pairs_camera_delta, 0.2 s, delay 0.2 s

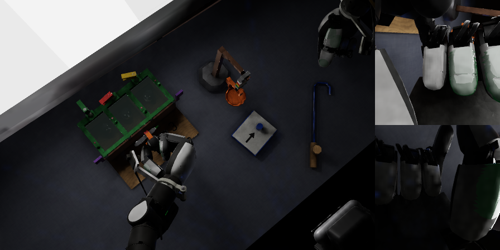R 355 -161 1196, -64 76 13, -14 5 -99, 11, tips 30 92 68, 32 55 71, 19 75 5, 35 73 -7, 50 72 -24. L -83 47 1155, -32 -18 93, 77 -63 15, 30, tips 38 -106 66, 38 -50 69, 19 -76 8, 34 -74 -5, 46 -74 -24. Camera 1218, 0 -22 -97

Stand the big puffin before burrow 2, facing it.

R: position x=+0 y=+0 z=+0 rotation rx=+0.1 ry=+0.1 rz=+0.0 grip=+5 thumb thumb_x=+0 thumb_y=+0 thumb_z=+0 index index_x=+0 index_y=+0 index_z=+0 | L: position x=-2 y=+4 z=+17 rotation rx=-0.4 ry=-0.1 rz=-0.1 grip=-30
